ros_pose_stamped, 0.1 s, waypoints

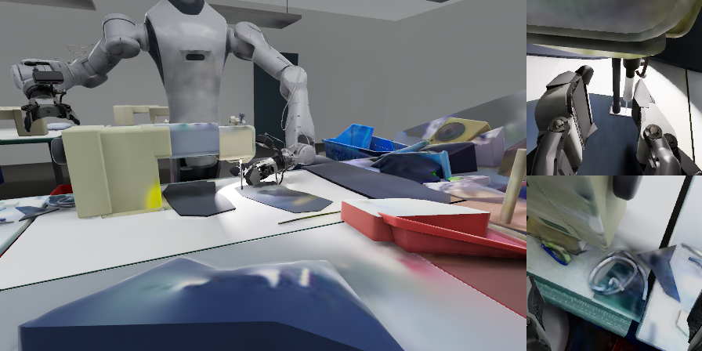R 250 -442 231, 75 32 -59, 38 -93 -2, 121. L 377 102 51, 15 -96 -22, -99 -15 0, 29. Camera 1241 -180 308, -89 36 -27, 38 93 0
right_pose: {position: {x: 0.2504, y: -0.4418, z: 0.2305}, orientation: {x: -0.875, y: -0.169, z: -0.444, w: 0.095}}
right_gripper: {position: 0.1206}
left_pose: {position: {x: 0.3766, y: 0.1022, z: 0.0512}, orientation: {x: 0.593, y: -0.509, z: 0.473, w: 0.406}}
left_gripper: {position: 0.0294}

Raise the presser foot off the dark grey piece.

left_pose: {position: {x: 0.3764, y: 0.0953, z: 0.0489}, orientation: {x: 0.595, y: -0.509, z: 0.471, w: 0.407}}
left_gripper: {position: 0.0304}
